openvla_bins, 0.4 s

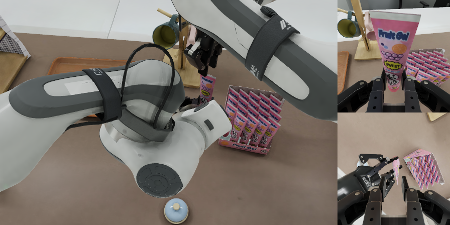R 83 -99 653, 1 57 82, 68 -61 41, 30. L 92 -29 759, 31 -39 87, 94 26 -22, 27. Camera 851, -1 -57 -82

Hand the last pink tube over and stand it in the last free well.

128 128 128 128 128 128 88 128 128 128 128 128 128 0
